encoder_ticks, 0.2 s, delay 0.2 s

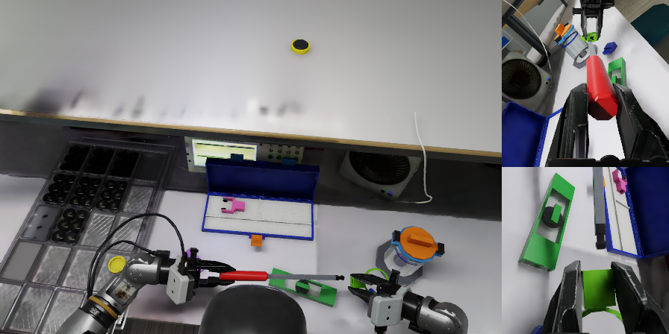R joints 14 -51 -20 -7 15 -35 70, 219 -188 96, 45 74 -50, 77 -5 63, 23. L joints -7 69 -17 -16 -34 -38 -53, 193 67 141, 8 -99 -11, -78 1 -63, 18. Camera -23 10 820, 57 5 -82, 10 -99 1
2202,1462,1823,1968,2217,1648,2840,23,1969,2837,1857,1860,1658,1613,1440,18

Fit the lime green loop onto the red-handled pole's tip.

2215,1490,1817,1948,2189,1635,2807,0,1969,2837,1857,1860,1658,1612,1440,0
